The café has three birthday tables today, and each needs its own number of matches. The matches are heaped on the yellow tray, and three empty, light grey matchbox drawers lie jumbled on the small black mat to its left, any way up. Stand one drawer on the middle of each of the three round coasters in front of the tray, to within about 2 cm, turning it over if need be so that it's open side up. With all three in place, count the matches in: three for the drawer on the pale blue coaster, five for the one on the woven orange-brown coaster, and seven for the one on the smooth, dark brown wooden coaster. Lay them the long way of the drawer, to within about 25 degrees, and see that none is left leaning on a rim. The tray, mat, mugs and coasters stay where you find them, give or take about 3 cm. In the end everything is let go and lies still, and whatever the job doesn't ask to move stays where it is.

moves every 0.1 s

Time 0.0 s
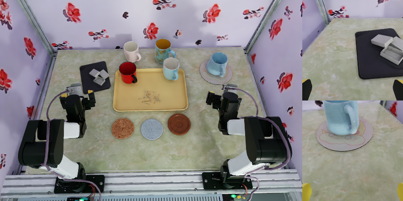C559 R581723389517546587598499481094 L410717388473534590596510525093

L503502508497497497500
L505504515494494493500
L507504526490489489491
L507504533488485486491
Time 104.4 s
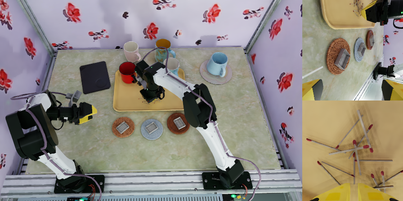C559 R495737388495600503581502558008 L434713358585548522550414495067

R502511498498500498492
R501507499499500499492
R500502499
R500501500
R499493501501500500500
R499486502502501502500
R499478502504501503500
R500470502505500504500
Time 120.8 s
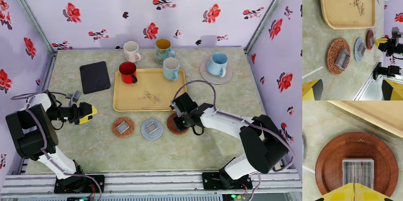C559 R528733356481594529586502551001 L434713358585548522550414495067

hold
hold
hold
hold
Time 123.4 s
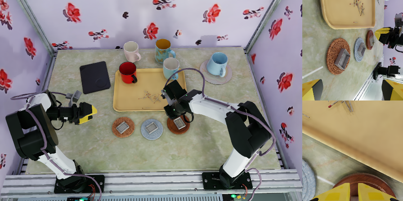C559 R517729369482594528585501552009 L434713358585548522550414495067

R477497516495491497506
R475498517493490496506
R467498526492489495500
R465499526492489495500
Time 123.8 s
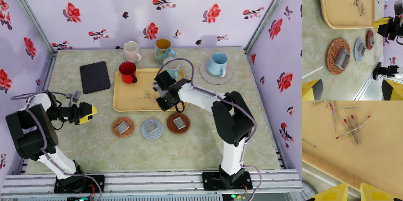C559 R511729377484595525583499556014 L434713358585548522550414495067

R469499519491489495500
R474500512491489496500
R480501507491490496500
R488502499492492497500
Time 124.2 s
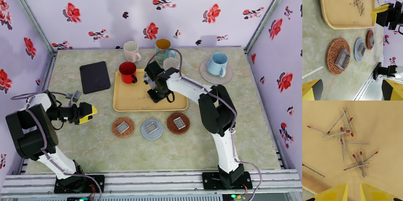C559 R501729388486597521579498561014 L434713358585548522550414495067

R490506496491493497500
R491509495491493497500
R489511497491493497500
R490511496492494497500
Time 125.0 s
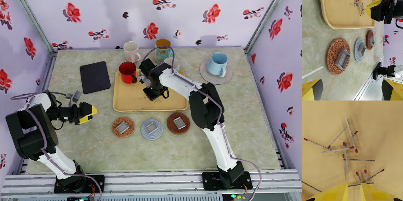C559 R498733391491599514577498564014 L434713358585548522550414495067

R493506493494495499500
R494504492494495499500
R494502492495495500500
R494501492495496500500
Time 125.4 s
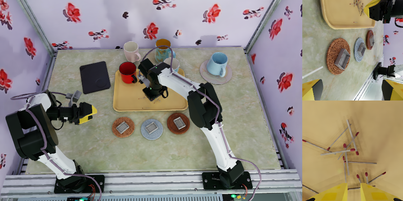C559 R497734391492599512577498564014 L434713358585548522550414495067

R494502492496496501500
R494502492496496501500
R496503493496496500500
R497502495497497500500
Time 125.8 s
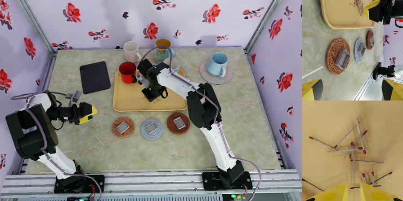C559 R496734390491599509575501567014 L434713358585548522550414495067

R499501498
hold
hold
hold
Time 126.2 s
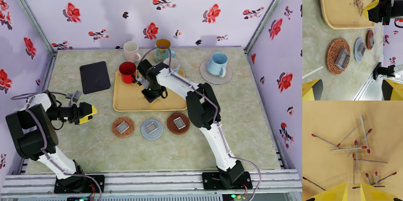C559 R496735389491599507574502568014 L434713358585548522550414495067

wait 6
R500502500
R501505499500500499500
R501509499499500499500
R502512498498500498500
R502517497497500497500
R503520497497500497500
R502515498498500498500
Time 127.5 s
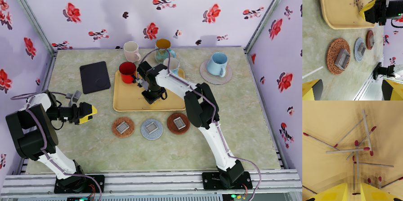C559 R496739388493600505574502568014 L434713358585548522550414495067

R501508498
R501505499
R501504499
R501504499
R501505499
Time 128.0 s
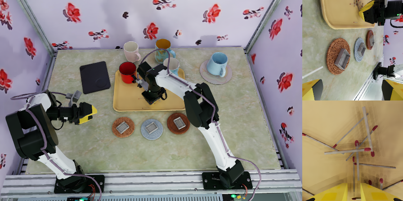C559 R496739388493600505574502568014 L434713358585548522550414495067

R501504499500500499486
R501504499499500499486
R501503498
R501502499
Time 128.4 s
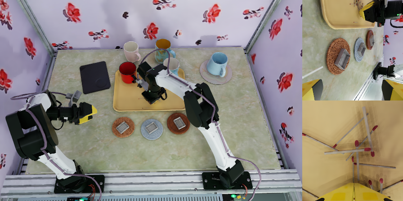C559 R496739388493600505574502568000 L434713358585548522550414495067

R500494501501500501500
R499486502503500502500
R498478499504500503500
R498469496505500504500
R499468491504500503500
R498467489504500503500
R497469490504501503500
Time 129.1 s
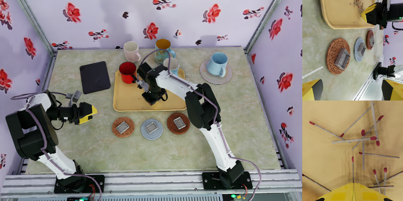C559 R497737385493600504573502569000 L434713358585548522550414495067

R498472491504501503500
R499474492503502503500
R500475493503502503500
R499474493503503503500
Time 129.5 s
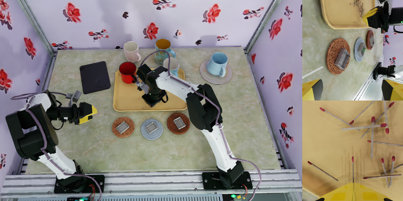C559 R497736382494600503572502569000 L434713358585548522550414495067

R498473494504503503500
R498474496504503503500
R498476498504502503500
R499477500504503503500
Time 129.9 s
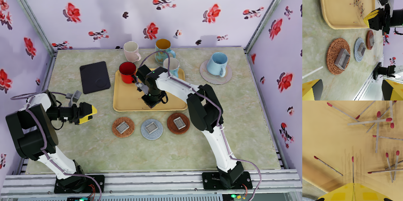C559 R497735381494600503572502569000 L434713358585548522550414495067

R499478501504503503500
R499477501504503503500
R499477501504502503500
R499479502504502503500
R500486501502501502500
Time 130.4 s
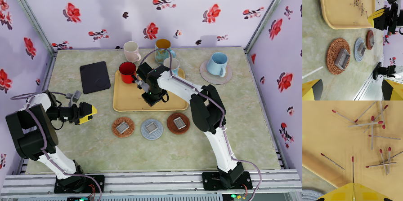C559 R496729381491599507573502568000 L434713358585548522550414495067

R501496500
R501503499
R502505499
R502504499
R501504499
R501504499
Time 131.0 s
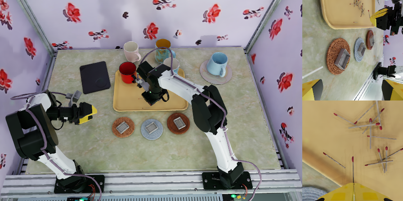C559 R496728381490599508573502568000 L434713358585548522550414495067

R501504499
R501504499
R501504500
R500504500
R509503495499502499500
R517503490498504498500
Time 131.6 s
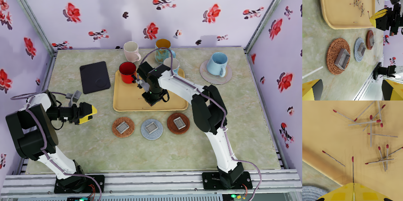C559 R498730379492600505574502568000 L434713358585548522550414495067

R527500482497506498500
R530488481499507500500
R529477484502508502500
R529475487503509503500
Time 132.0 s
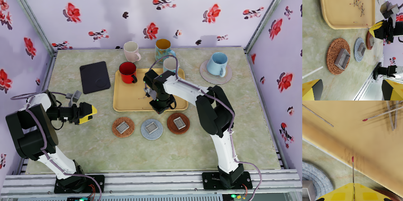C559 R507733371499600497576503564000 L434713358585548522550414495067

R530480486502509502500
R530486484500509501500
R531488482500509501500
R529488482500508501500
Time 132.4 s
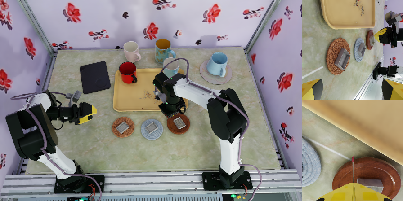C559 R519730363501600494582502558000 L434713358585548522550414495067

R526487484500508501500
R520488489501507502500
R516494490499505501500
R513499491498504500500
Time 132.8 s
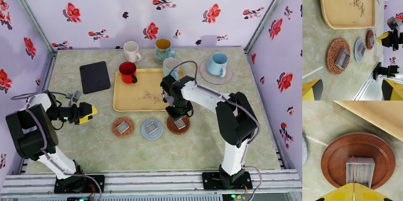C559 R525729358502600493585502553000 L434713358585548522550414495067

R510501492498503500500
R509501493498503500500
R508500494498503500500
R507499495498503500500
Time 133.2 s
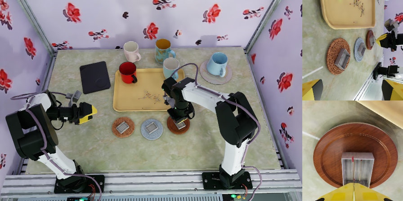C559 R527731357504599490585502552000 L434713358585548522550414495067

R508500495498503500500
R509502493497503499500
R508501494497503500500
R506499496498503500500
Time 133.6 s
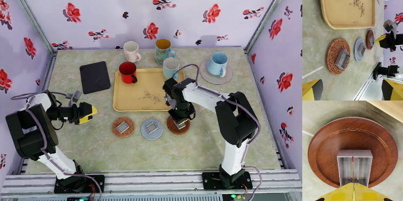C559 R529732356505599488586502551000 L434713358585548522550414495067

R504498496
R504498496
R504498496
R504498496
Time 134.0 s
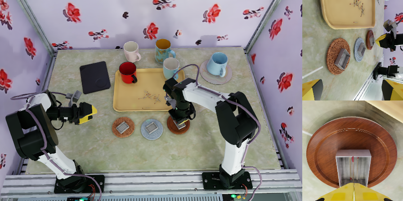C559 R529732356505599488586502551000 L434713358585548522550414495067

R503498496
R502498497
R500497498
R500497499
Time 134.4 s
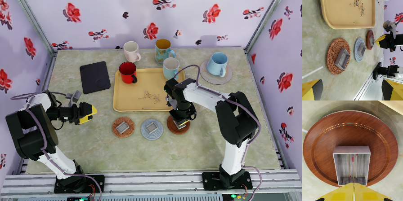C559 R530732355505599486587502549000 L434713358585548522550414495067

R500497500
R500497501
hold
hold
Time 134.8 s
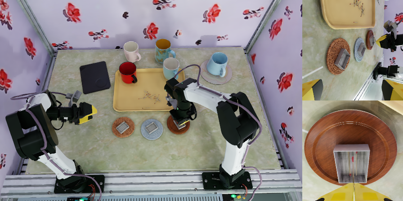C559 R530731355505599487587503549000 L434713358585548522550414495067

hold
R499503498499499499500
R499507496498499499500
R499509498498499498500
R499512500497500498500
R499511501497500498500
R498511501497499498500
R498511501497499498500
R498510501498500498500
R498509501498500498514
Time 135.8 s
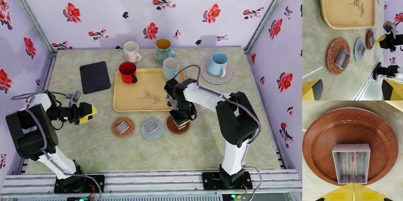C559 R530732354505599485587503549002 L434713358585548522550414495067

R498509501498499498509
R496497504502499501506
R494483508506500504500
R488477515509505506500
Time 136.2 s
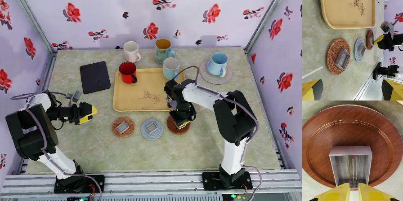C559 R530734354506598484587502549009 L434713358585548522550414495067

R482475521511511506500
R477478525511518506500
R475483527510523505500
R473490527508526504500
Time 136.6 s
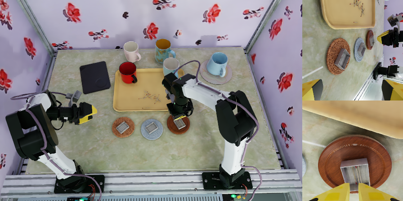C559 R526729361501600491593502536009 L434713358585548522550414495067

R472496527506528503500
R472502525504528502500
R473502525504529502500
R473500526505529502500
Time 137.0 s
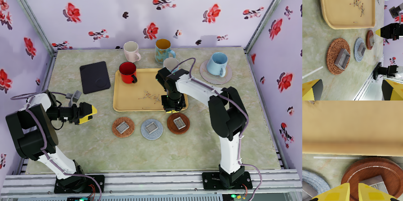C559 R518729370497600497600503507009 L434713358585548522550414495067

R473499526505529502500
R474500525505529502500
R475501525504529501500
R476501524504529501509
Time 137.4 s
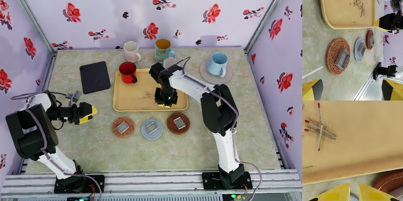C559 R511729378494600501598506482009 L434713358585548522550414495067

R476501524504529500509
R479501522504528500505
R482501520504525499500
R487501517504522498500
